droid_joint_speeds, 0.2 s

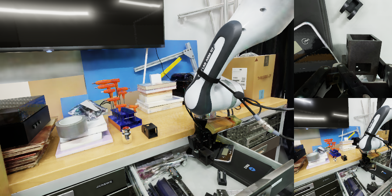R joints 1 20 -3 -133 2 154 -7, 520 -16 271, 0 0 -100, -6 100 0, 45. Camera 98 374 652, 91 -34 -23, -36 -93 -7

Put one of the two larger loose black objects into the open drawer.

[-0.01, 0.23, 0.02, 0.08, 0.02, 0.14, -0.01, 0.94]
